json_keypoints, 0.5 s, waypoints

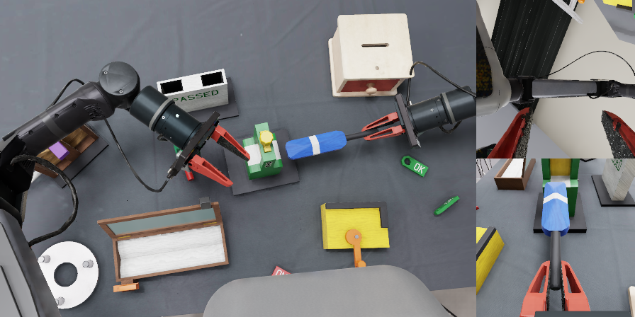R 412 -230 111, -9 86 -50, 99 10 -1, 12. L 347 52 246, -65 -75 -13, 73 -58 -35, 53. Camera 211 64 921, 22 -3 -98, -12 -99 0
{"right": {"points": [423.0, -333.8, 170.8, 396.1, -232.1, 111.0, 427.7, -228.8, 110.6]}, "left": {"points": [425.4, 142.0, 262.0, 373.8, 31.3, 233.4, 320.3, 73.7, 258.9]}}

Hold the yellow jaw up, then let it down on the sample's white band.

{"right": {"points": [423.0, -333.8, 170.8, 401.9, -231.5, 110.9, 421.8, -229.4, 110.7]}, "left": {"points": [478.6, 103.4, 327.8, 440.3, -0.8, 269.6, 383.9, 45.1, 270.0]}}
